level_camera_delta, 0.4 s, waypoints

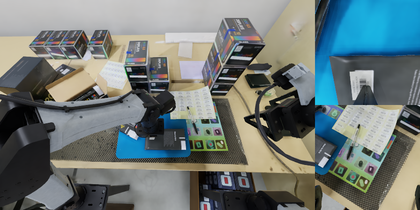R 270 296 157, -28 83 49, 87 0 49, 97. L -35 533 175, 3 100 -2, 100 -3 -2, 0. Camera 560, -2 85 52, 100 2 0

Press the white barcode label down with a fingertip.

R500500500500500500501 L501511502498499502500
